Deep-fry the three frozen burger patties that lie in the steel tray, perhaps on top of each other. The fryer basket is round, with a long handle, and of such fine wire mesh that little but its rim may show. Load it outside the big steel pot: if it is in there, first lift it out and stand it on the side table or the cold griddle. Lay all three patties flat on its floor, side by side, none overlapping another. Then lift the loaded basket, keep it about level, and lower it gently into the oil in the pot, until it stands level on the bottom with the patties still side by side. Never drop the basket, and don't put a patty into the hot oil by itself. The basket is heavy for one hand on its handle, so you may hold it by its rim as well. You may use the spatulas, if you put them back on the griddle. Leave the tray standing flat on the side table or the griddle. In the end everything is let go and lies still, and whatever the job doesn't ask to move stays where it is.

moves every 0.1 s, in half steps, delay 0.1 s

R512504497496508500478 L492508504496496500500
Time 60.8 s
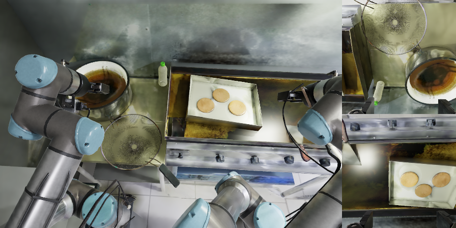C559 R610658357502587549400498507088 L430657366506587549400502508087

R522508493494516500478 L487518509492492501500
R555520484484538503478 L465542520480482501500
R583528475476556504490 L448560531472472500500
R618544464467582510495 L432580540462464500500
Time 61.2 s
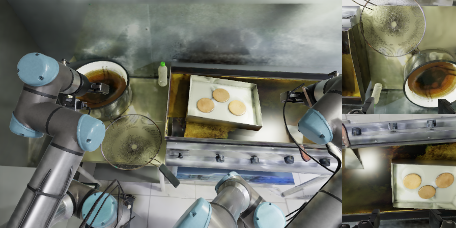C559 R613659356505589546401498514068 L429660367504589546400502505087

R644556457459600515500 L421594547456458499500
R659570450455614523500 L415604551452454495500
R667580447456622529500 L413610552449452493500
R667590445458626535500 L413612552449452489500
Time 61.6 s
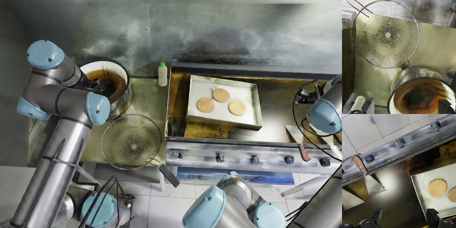C559 R632667350513596524417497556066 L419672373498596527401502486087

R665598445462628540500 L413614552451452487500
R661606448469630546500 L413614552451452485500
R659610450473630550500 L415616551451450483500
R655616452481630553500 L415616551453450481500
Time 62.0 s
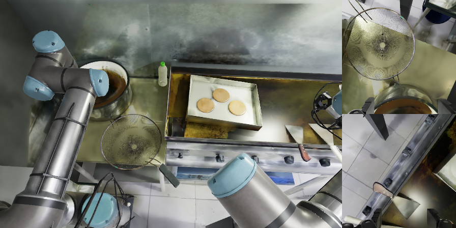C559 R649678345505600506452497588066 L410684378499600509405502468087

R651620454487630555500 L417618551453450479500
R648624457498630556500 L419618551454450475500
R646628457504630556500 L419618551456450473500
R644632459514630555500 L421620551458450471500
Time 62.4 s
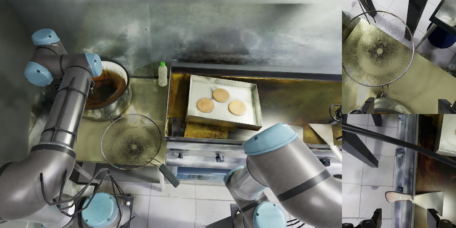C559 R669694339482598504513498599066 L399700385509599487415501447087

R642634461520630555500 L421620551458450469500
R640638463527630550500 L423622549460452466500
R638642465533630546500 L423622549462452464500
R636644465541628542500 L425622549464452462500
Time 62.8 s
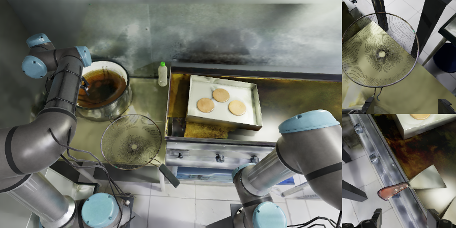C559 R684708335469592523557499582066 L391713391524594475427501432087

R636646465546628535500 L425622551466450462500
R624636468546620527500 L427620549469452460500
R614628471545612521500 L429616549471452460500
R591600476537590514500 L440598540478460465500
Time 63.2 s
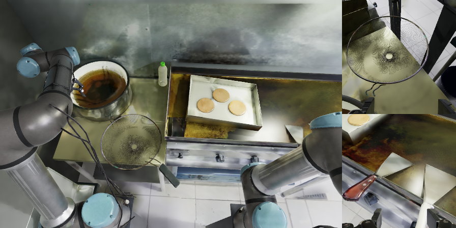C559 R701726331477581554591499541066 L382727396544584469442500419087

R569578482531568508500 L452578533482468473500
R543548487520544505500 L467552522489478483500
R526528492512526503500 L481532513493488488500
R512514495506514502500 L488516507496494494500
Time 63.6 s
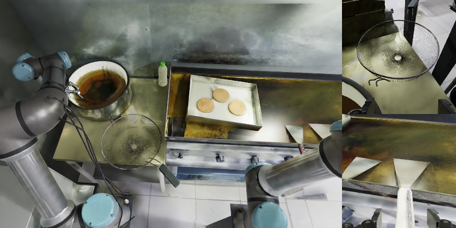C559 R710736328494572569600500509066 L376738401559575470455500411087

R506508498504506502500 L494508504
R502504500 L496504502
hold
hold
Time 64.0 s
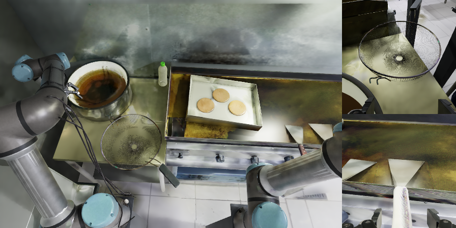C559 R711737328495571571600500506066 L375739401560574470456499410087

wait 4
R498506506
R499512514
R494530532
R491548551498502500500
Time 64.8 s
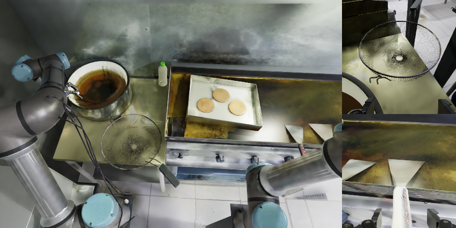C559 R711738329495570571600500506066 L375739401560574470456499410087

R488566571498502500495
R487578585498502500495
R487576585498502500491
R489572579500502500491
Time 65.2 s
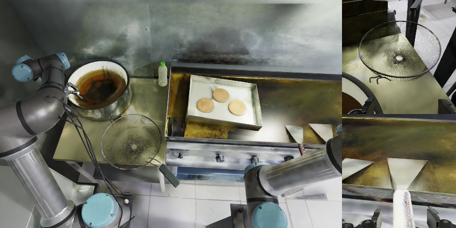C559 R710746338496571570600500505061 L375739401560574470456499410087

R492558563500502500493
R493546549500502500493
R496530530
R497518518
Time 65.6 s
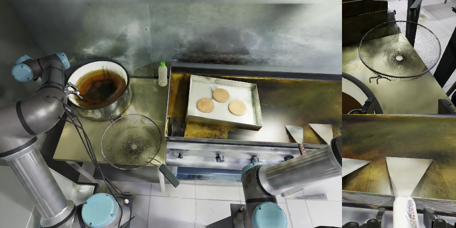C559 R709753344496571570600500505056 L375739401560574470456499410087

R499508510
R498504506
R498502504500500500460
R500502502500500500460
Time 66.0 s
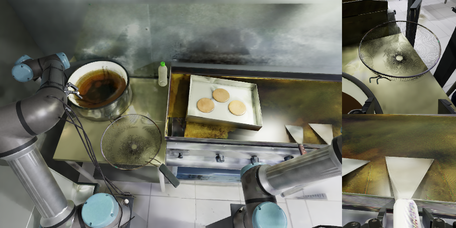C559 R709754346497571570600500504054 L375739401560574470456499410087

R500502500500500500460
hold
R500500500500500500462
R500500500500500500465
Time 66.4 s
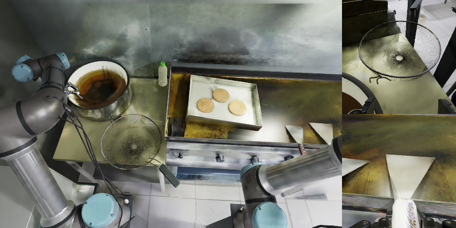C559 R709754346497571570600500504035 L375739401560574470456499410087

R500500500500500500465
R500500500500500500465
R496490500
R492480503
R478452505
R467426510
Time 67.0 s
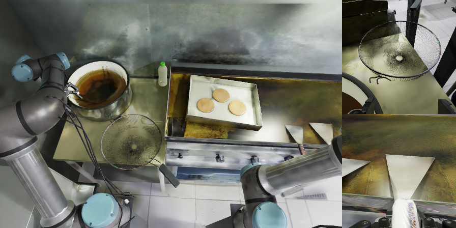C559 R708753346497571570600501504035 L375739401560574470456499410087

R455392519498488498490
R446366525496476498490
R438356538494458498490
R437352550492442499490
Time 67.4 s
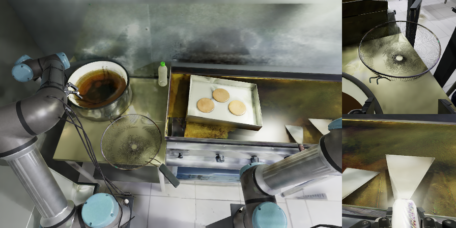C559 R702741349492572569599501510035 L375739401560574470456499410087

R430370567490428497490
R427388583488416497490
R422414603488406495490
R419434619486398493490
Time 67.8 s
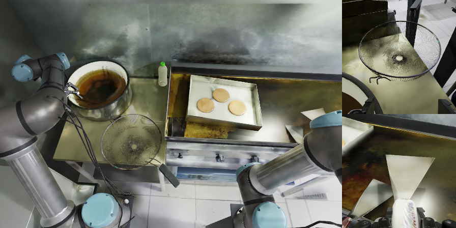C559 R694726357473575560592501540035 L375739401560574470456499410087

R413452640485392491490
R408462656485386489490
R395468675487384487490
R384472690489382485490
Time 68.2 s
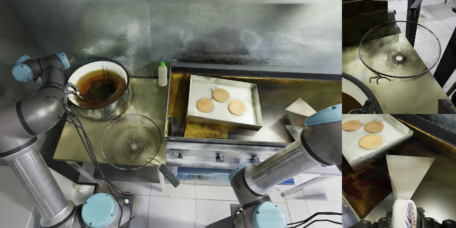C559 R684721374453580538565501576035 L375739401560574470456499410087

R365474703491380485490
R347476710493380482490
R325476713495382482490
R307478715497386482490
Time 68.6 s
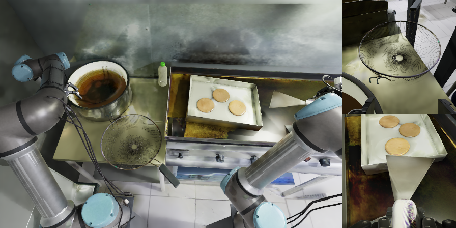C559 R670718396447584513526502596035 L375739401560574470456499410087

R289484706499392484490
R276490699501396484490
R271506681501406486490
R268518665503414488490
